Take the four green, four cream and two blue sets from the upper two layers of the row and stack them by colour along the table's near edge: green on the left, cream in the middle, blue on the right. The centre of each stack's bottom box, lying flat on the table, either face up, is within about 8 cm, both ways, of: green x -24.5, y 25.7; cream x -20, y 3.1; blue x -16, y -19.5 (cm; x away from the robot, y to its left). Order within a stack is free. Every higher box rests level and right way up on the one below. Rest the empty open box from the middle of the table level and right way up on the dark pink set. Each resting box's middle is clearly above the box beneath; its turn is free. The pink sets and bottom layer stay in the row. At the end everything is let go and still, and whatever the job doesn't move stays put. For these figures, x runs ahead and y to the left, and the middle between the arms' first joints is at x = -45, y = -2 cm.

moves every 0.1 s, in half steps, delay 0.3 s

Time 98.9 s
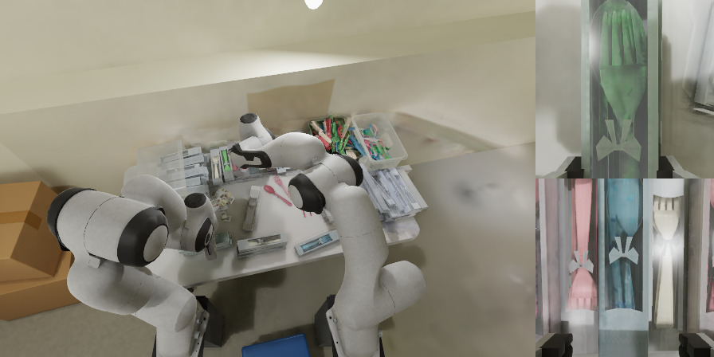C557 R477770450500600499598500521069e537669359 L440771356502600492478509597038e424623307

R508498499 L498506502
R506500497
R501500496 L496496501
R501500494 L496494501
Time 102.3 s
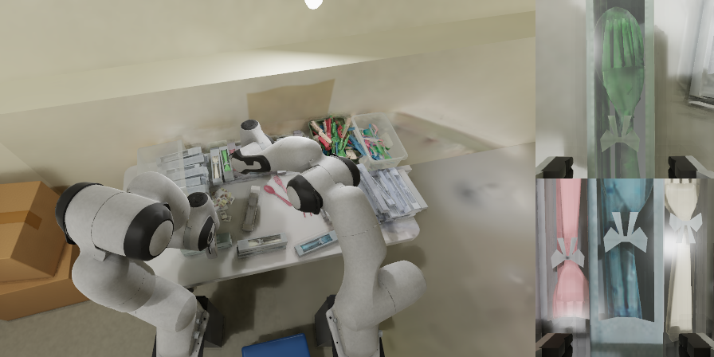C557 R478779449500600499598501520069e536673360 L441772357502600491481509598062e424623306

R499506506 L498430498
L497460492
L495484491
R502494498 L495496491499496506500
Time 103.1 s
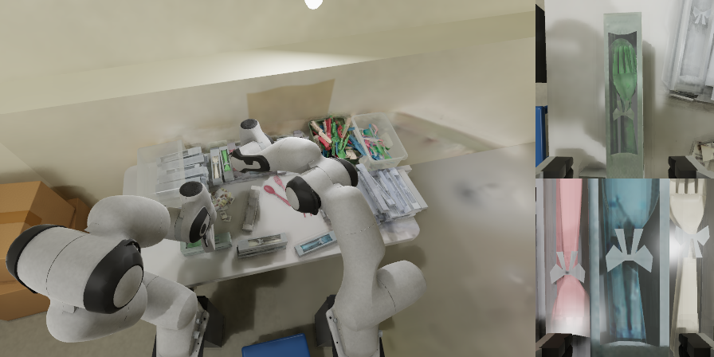C557 R477780451499600499598501520069e536676361 L441758358503600492481509598062e417621287

R504496497 L500494500
R504496497 L500494502
R504496497 L500496502
R504496497
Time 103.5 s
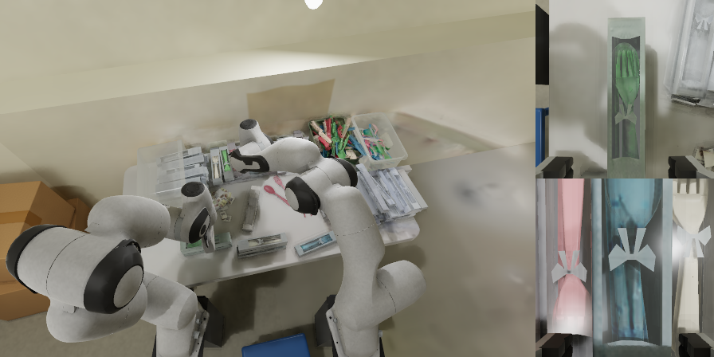C557 R477780451500600499598500520069e535676361 L441758357501600491479509597062e417621287

R502496498
R501498496
R501498496
R501500496
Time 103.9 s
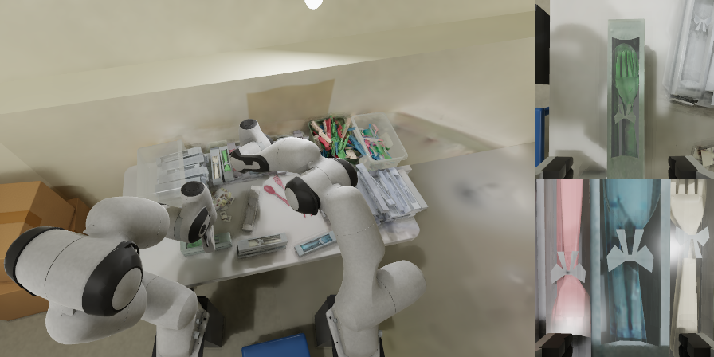C557 R477780451500600499598500520069e535676361 L441757358501600492479509597062e417621286

R501500496
R501500496
hold
hold
hold
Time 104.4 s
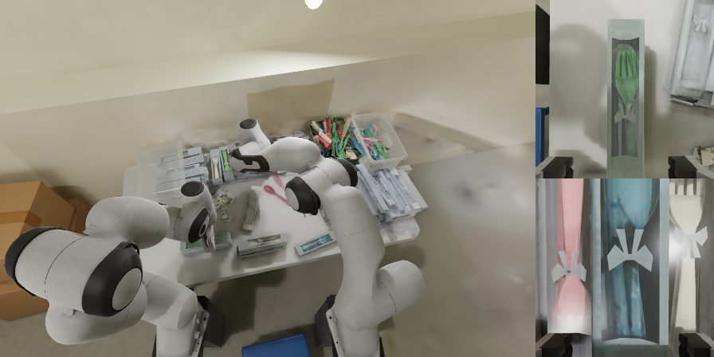C557 R477780451500600499598500520069e535676361 L441757358501600492479509597062e417621286

hold
hold
hold
R500502502502500500460
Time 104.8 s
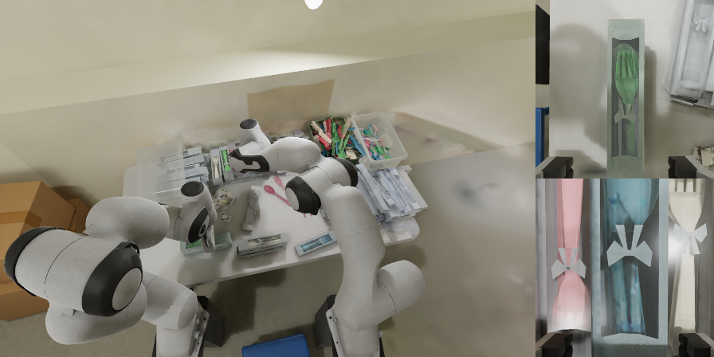C557 R478779450500600499598500521069e535675360 L441757358501600492479509597062e417621286

R500502502502500500460
R500502502502500500460
R498502502502500502463
R498502502502500502463
R500502502500500500463
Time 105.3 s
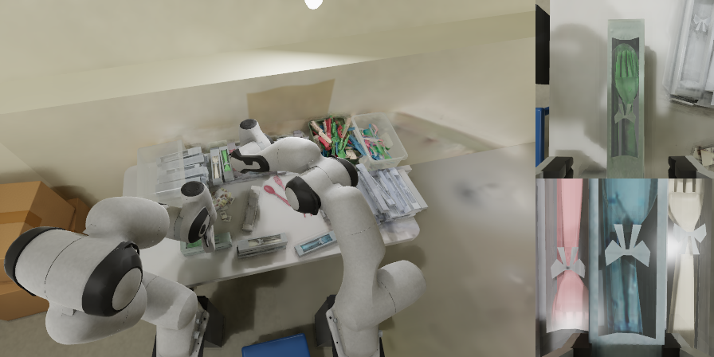C557 R478779450501600499598500521037e536675360 L441757358501600492479509597062e417621286

R501482496
R503464493
R512428476500504500490 L502502512500510498500
R522398460 L504502526498518498500
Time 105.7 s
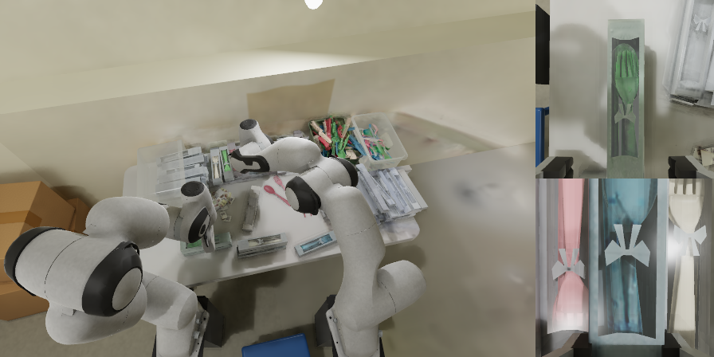C557 R478779450500600500598500521037e536674360 L441757358501600492479509597062e417621286

R557410424498514500490 L510502553496536499500
R590434391498522500490 L514504579494550499500
R617466369496528501490 L517510607492562499500
R633486354496532503490 L519518625488572502500
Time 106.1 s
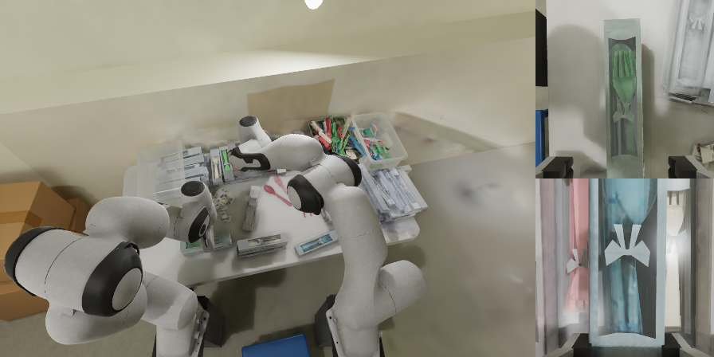C557 R478771448500600501598499519037e537668357 L441757358501600492484508598062e417621287

R635494350496534503490 L519528635486576502500
R630492348497536505490 L521532638486580504500
R620488348497542507490 L522536640486580504500
R610484349497546507490 L522536640487580506500
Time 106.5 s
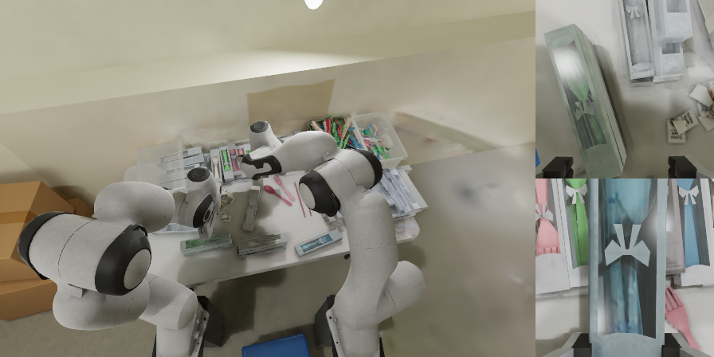C557 R493766433502600501600497507037e544650348 L443754371498600491515509598062e420622296

R600484347499554506490 L522536640489580506500
R591486344499560506490 L520536641489580506500
R579488342501570506490 L519538639491580507500
R566488340501576506490 L519540639491580507500
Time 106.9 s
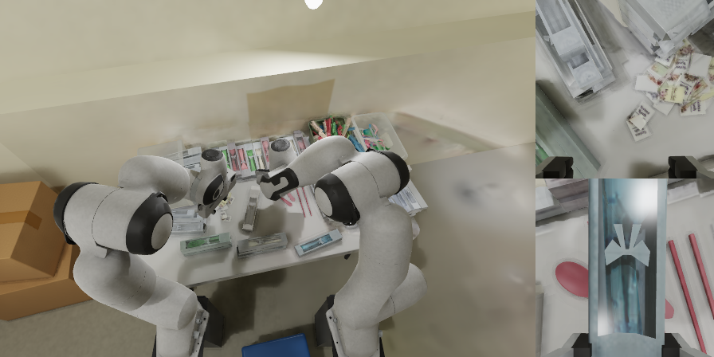C557 R512767411503600500599497486037e551637336 L447756389492599489553514583062e425625313

R549488343501582506490 L520542630491576507500
R535488349503584506490 L521542624493572505500
R525488359503584504490 L520554602493558505500
R522490367503582504490 L519564584495548505500
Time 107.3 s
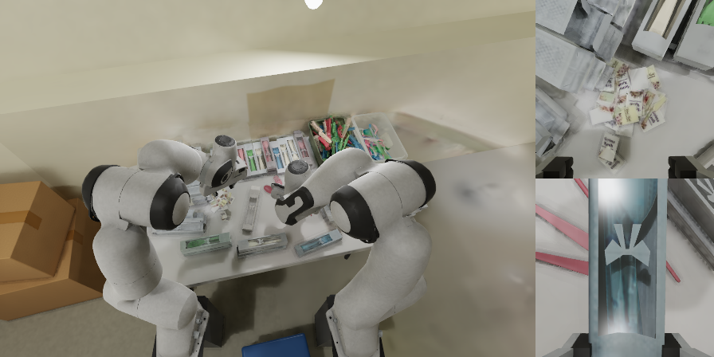C557 R524768387502600499588498453037e556628322 L449759408483598491582519555062e430631327

R517496388503572504490 L515566556494530503500
R514504405503564504490 L512562537496518501500
R506522436503546504490 L510546525498510498500
R502542461501534504490 L507528519500508498500
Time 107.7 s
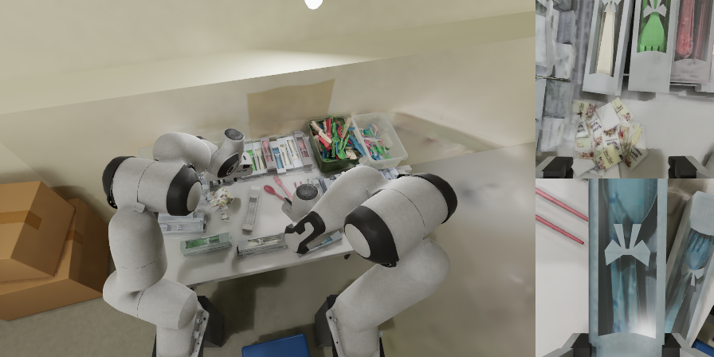C557 R529769364502600499561498421037e560624311 L451764421478597495593523529062e433638338

R496548488501520504490 L507516517502506498500
R492552503498512502490 L507510517502506498500
R491544509498506500490 L506510515502506498500
R492534511 L506510515502506498500
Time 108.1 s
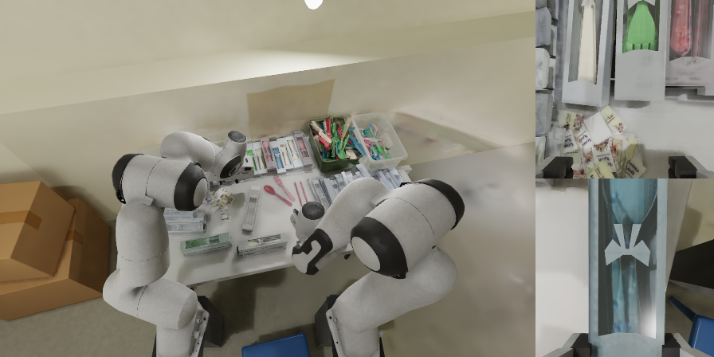C557 R532771352500600501542501409037e561623307 L451770423477597493594524525062e434641342

R491522518 L506512513
R487514522 L504512510
R488510524 L503510506
R488508524 L503506504
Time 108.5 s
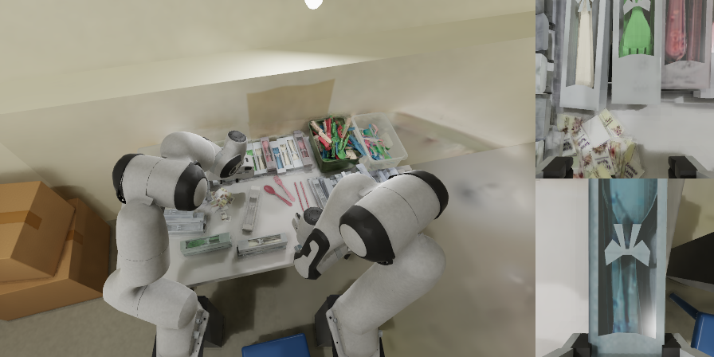C557 R532776350500600500538500408037e558625313 L452770424477597494594523524062e434642343

R489510520 L500500502
R492510513
R495510507 L500496498
R498506502 L499496496
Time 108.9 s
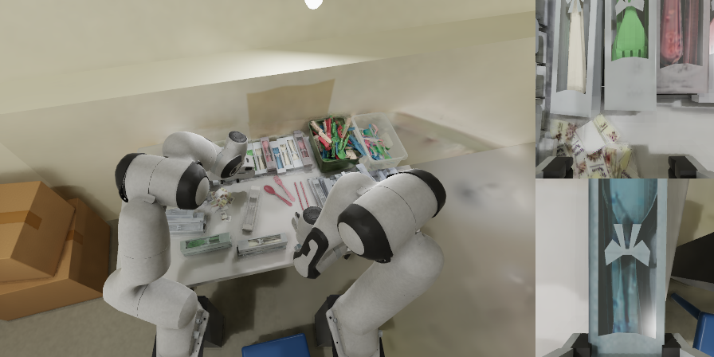C557 R531776352499600501538501408037e557626315 L452772425478597495595523523062e435643344

L499496496
R502496498 L499496496
R502494498 L499496496
R502494498 L499496496
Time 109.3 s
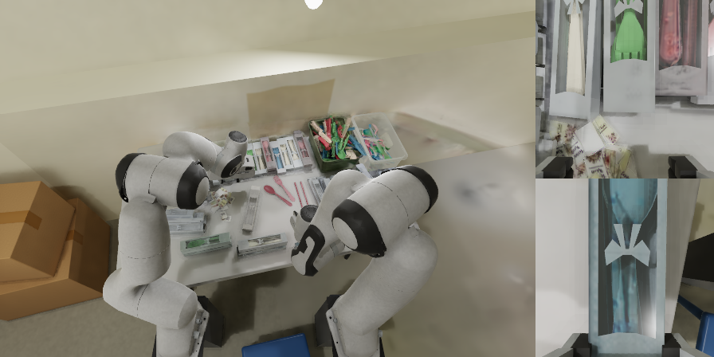C557 R531778353500600500538500407037e555627317 L452772425478597495595523523062e435643344

R502494498 L499496496
R502494498 L499496496
R502494498 L499496496
R502494498 L499496496
R502494498 L499496496
R502494498 L499496496
R502494498 L499496496
R501494496 L499496496
R503496495 L499496496
R503498495 L499496496
L497498496
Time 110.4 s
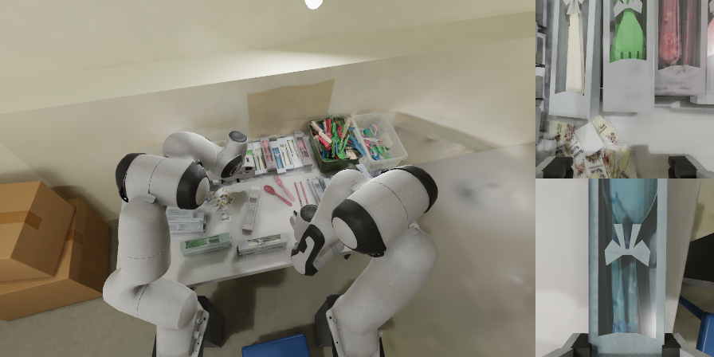C557 R530778353500600500538500407037e555627317 L452772425478597495595523523062e435643344

L497498496
hold
hold
hold
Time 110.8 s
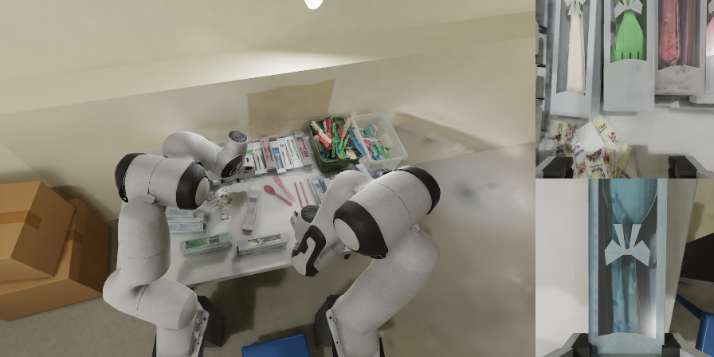C557 R531777352500600500538501407037e556626316 L452771425478597495595523523062e435643344

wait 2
R498506502 L500516500
R498510502 L500530500
R498512502 L500546500
R498512502 L503560504
R498512502500500500525 L499560522
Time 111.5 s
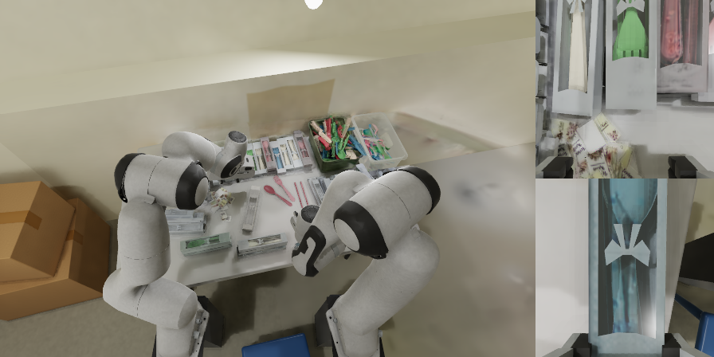C557 R531777352500600500538500407037e556626316 L452771425478597495595523523062e435643344

R498512500498500500525 L498554541
R498512500498500500524 L495542557
R498512500498500500506 L493532570
R498492502e500496486 L493526572
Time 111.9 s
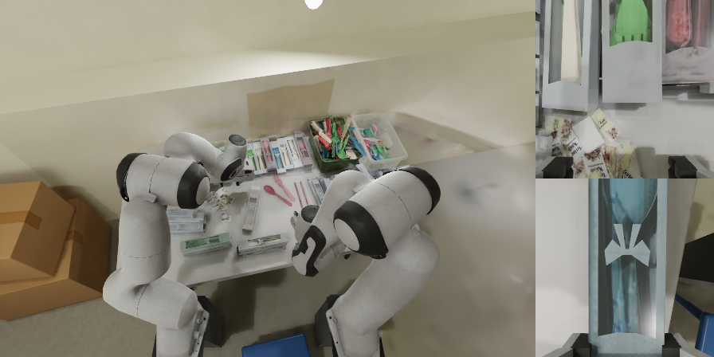C557 R531777352500600500538500407056e555626316 L451776423478597493595523522062e435645346

R497470505e522484456 L494526566
R497438505 L497526549
R494406503 L502526536
R494396503 L504526526
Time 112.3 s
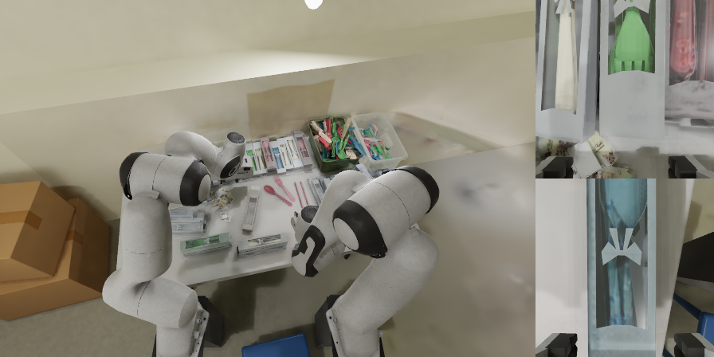C557 R531778352500600499537499407063e556626315 L450777429478597495595522524062e435647348

R496396501 L503524522
R499424494505498503500 L503524520
R502452486 L503522520
R503476481 L503522520
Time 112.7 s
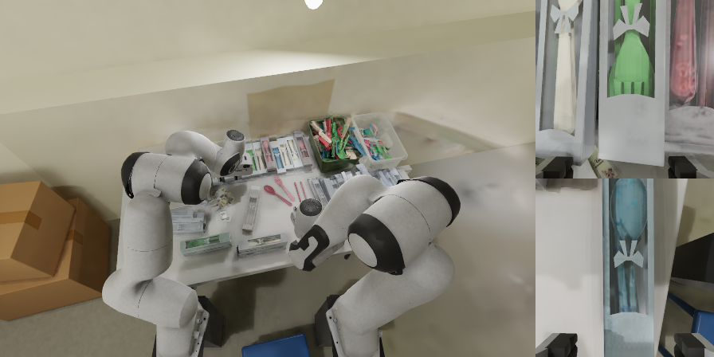C557 R531770354502600498537498407063e561623307 L449777432478597495595522524062e435649350

R505490483 L502516514
R506492485 L501510508
R504492487 L501506504
R505490491e518498483 L502508498
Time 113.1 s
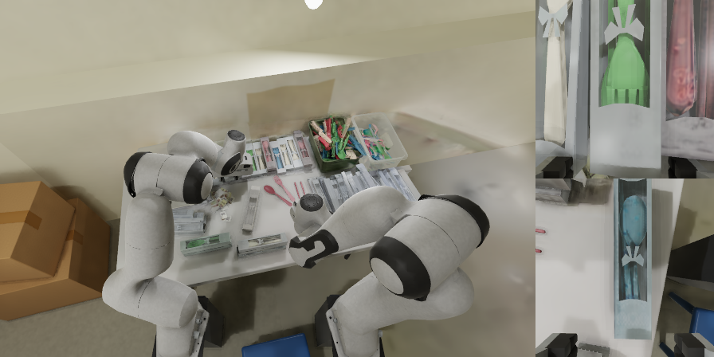C557 R530763354501600500538500407063e568621296 L450779434478597495595523523062e435650351

R505490493e518498485 L502506498
R504492497 L502506498
R503494495 L502506498
R503500491 L502506498
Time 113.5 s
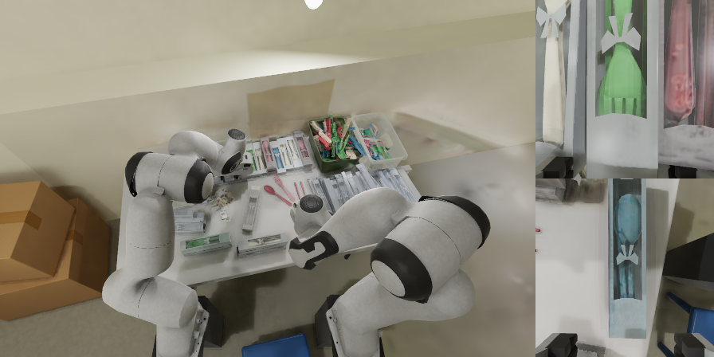C557 R531762353501600500537499407063e568621295 L450779435477597495595523523062e435651352

R505506491 L502506498
R505508491 L502506498
R507508493 L502506498
R505508495 L502506498
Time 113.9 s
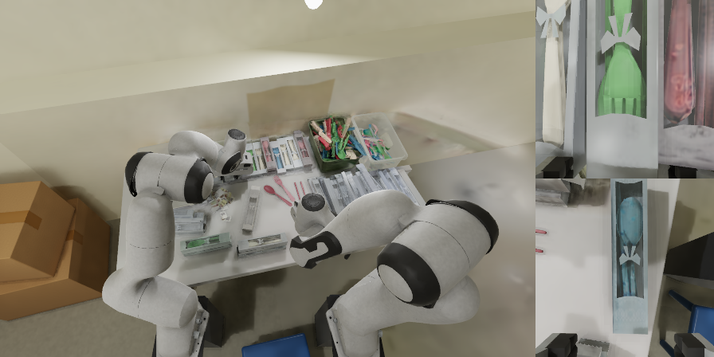C557 R530761353500600500537500407063e570621294 L450779435477597495595523523062e435651352

R503506495 L502506498
R501506496e488500502 L502506498
R500504498e486500500 L502506498
Re486500498 L501506496
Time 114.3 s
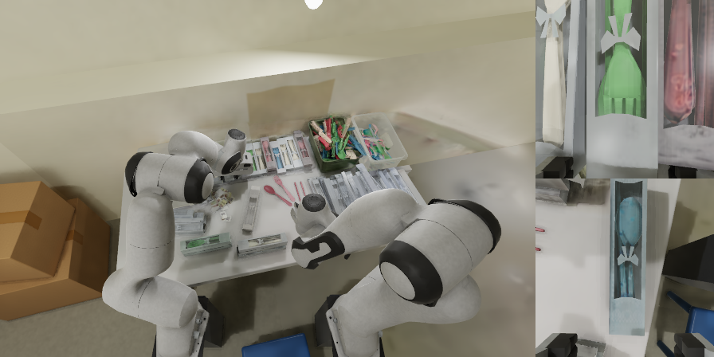C557 R531761353500600500539500408063e571621294 L450779435477597495595523523062e435651352

L502506498
L501506496
R499502504 L501506496
R497500505 L501506496
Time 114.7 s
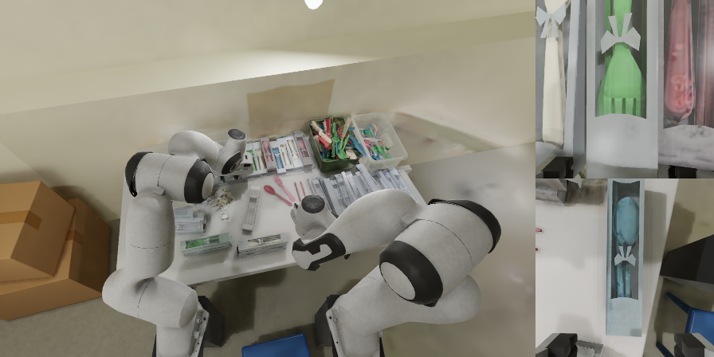C557 R531762352501600500539499408063e571621294 L450779435477597495595523523062e435651352

R497500507 L501506496
R497500507 L501506496
R495498509 L501506496
R495498509 L501506496
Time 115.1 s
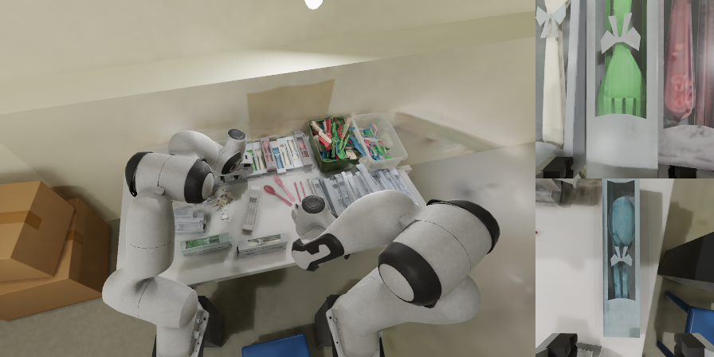C557 R531762352501600499537499407063e571621294 L450779435477597495595523523062e435651352

R495498509 L501506496
R505486517502490502507 L501506496500500498460
R516474524500484502507 L502506498500500498460
R538450537500470500505 L503508495500500498460
R557428544500458500500 L503508495500500498462
R582404556502442500500 L503508495500500498462
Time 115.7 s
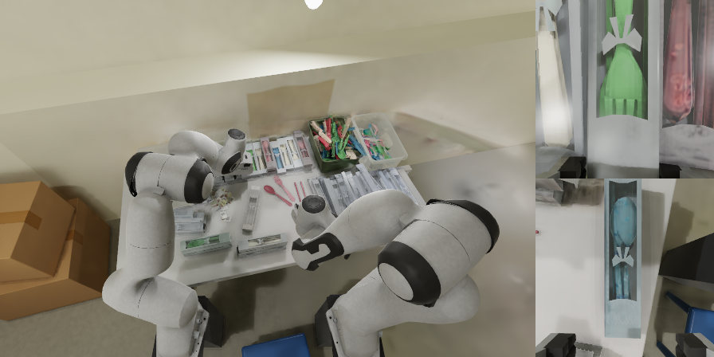C557 R532762353500600499540499408069e572621293 L449779435477597495595523523039e435651352

R599388566504432501500 L503508495500500498462
R610390568504428501500 L505488493
R614402567506424501500 L505468491
R606430560506428499500 L506426485
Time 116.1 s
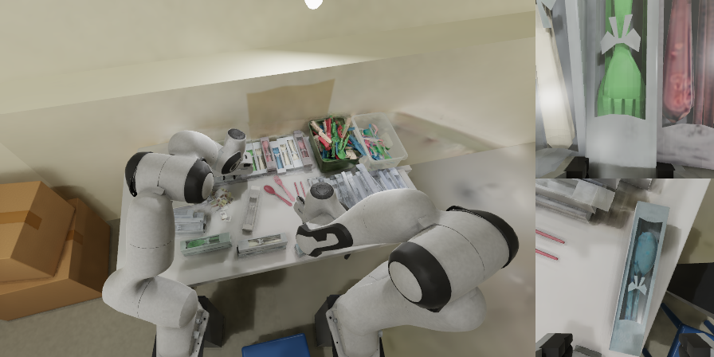C557 R541753362500600497562498422069e578622288 L449779435477597495595523523039e435651352

R600456555503432495500 L507384479
R584478546501442494500 L523364440502486498490
R571488540501450494500 L540356403501472496490
R555496530499462492500 L556390354503456495490
